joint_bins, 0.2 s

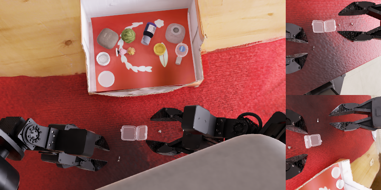R joints 9 -38 34 -119 -1 30 34, 283 -13 47, 22 72 -66, 95 -31 -2, 49. L joints 2 50 -35 -118 -15 20 -65, 236 105 42, -15 -55 -82, -97 26 1, 23. Camera 152 21 907, 25 -3 -97, -11 -99 0

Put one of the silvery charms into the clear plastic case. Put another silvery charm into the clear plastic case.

147 129 115 103 124 161 107 109 128 128 128 128 128 128 128 66
